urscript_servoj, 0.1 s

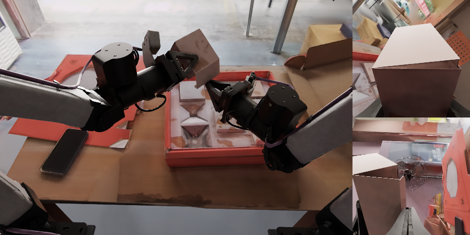R joints 34 90 18 78 -9 90, 310 -70 212, 73 68 11, 10 6 -99, 0. L joints -43 87 41 45 7 -50, 324 -18 262, 64 -77 -1, -48 -41 77, 43. Camera -152 -14 579, 69 4 -73, 3 -100 -3
servoj([0.5974, 1.5680, 0.3118, 1.3663, -0.1525, 1.5627]) # right
rq_move(255) # right
servoj([-0.7441, 1.5205, 0.7191, 0.7892, 0.1245, -0.8800]) # left
rq_move(134) # left

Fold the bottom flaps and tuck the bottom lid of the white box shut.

servoj([0.5839, 1.5400, 0.2759, 1.4190, -0.1749, 1.5651]) # right
servoj([-0.7460, 1.5251, 0.7179, 0.7875, 0.1231, -0.8782]) # left
rq_move(149) # left
